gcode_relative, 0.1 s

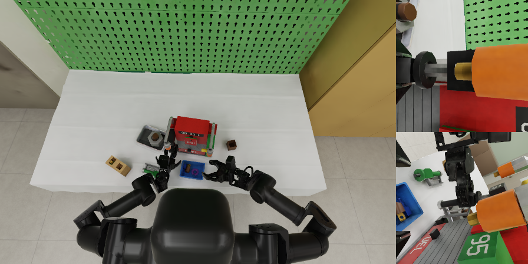R 347 -55 185, 34 86 -37, 83 -46 -32, 77. L 451 143 165, 95 -11 -30, -11 -99 0, 28. Camera 70 -6 1249, 42 0 -91, 5 -100 2

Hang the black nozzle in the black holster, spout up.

T1 G91 G1 X0.0 Y0.0 Z0.0 A0.0 B0.0 C0.0 S76.9
T2 G91 G1 X2.0 Y-0.9 Z-0.3 A0.0 B0.0 C0.0 S0.0
